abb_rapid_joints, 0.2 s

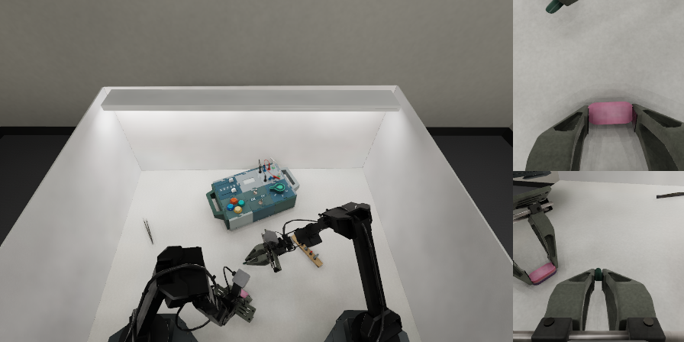R joints 22 40 29 -90 -63 23, 262 32 55, -24 88 -41, 97 25 -2, 6. L joints -73 24 63 -46 -34 4, 159 59 15, 50 -28 -82, -51 -86 -1, 36. Camera -127 18 975, 67 -1 -74, -1 -100 1
T_ROB_R: MoveAbsJ [21.6,40.3,28.8,-90.1,-62.6,23.2], vmax, fine, tool0;
T_ROB_R: g_MoveTo 5.6;
T_ROB_L: MoveAbsJ [-73.1,24.4,63.3,-45.8,-34.2,4.2], vmax, fine, tool0;
T_ROB_L: g_MoveTo 35.8;

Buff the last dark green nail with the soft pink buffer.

T_ROB_R: g_MoveTo 0.0;
T_ROB_L: MoveAbsJ [-72.9,24.3,62.7,-45.5,-34.1,3.9], vmax, fine, tool0;
T_ROB_L: g_MoveTo 0.2;
